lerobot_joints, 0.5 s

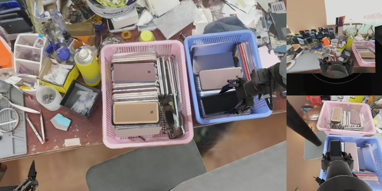R joints 44 -8 -112 113 21 -13 -46, 269 -314 82, 7 41 -91, 98 -18 0, 67. L joints 118 -69 -72 -137 -24 32 32, 293 322 231, 78 -24 -57, -29 -96 0, 89. Camera 126 25 1090, 25 -10 -96, -36 -93 0
{"right_j1.pos": 43.8, "right_j2.pos": -8.4, "right_j3.pos": -112.2, "right_j4.pos": 113.1, "right_j5.pos": 20.8, "right_j6.pos": -12.6, "right_j7.pos": -46.0, "right_grip.pos": 75, "left_j1.pos": 117.5, "left_j2.pos": -69.1, "left_j3.pos": -72.2, "left_j4.pos": -137.0, "left_j5.pos": -23.8, "left_j6.pos": 32.3, "left_j7.pos": 32.5, "left_grip.pos": 100}

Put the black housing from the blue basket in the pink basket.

{"right_j1.pos": 44.2, "right_j2.pos": -10.5, "right_j3.pos": -109.8, "right_j4.pos": 114.2, "right_j5.pos": 19.2, "right_j6.pos": -13.8, "right_j7.pos": -49.3, "right_grip.pos": 62, "left_j1.pos": 117.5, "left_j2.pos": -69.1, "left_j3.pos": -72.2, "left_j4.pos": -137.0, "left_j5.pos": -23.8, "left_j6.pos": 32.3, "left_j7.pos": 32.5, "left_grip.pos": 100}
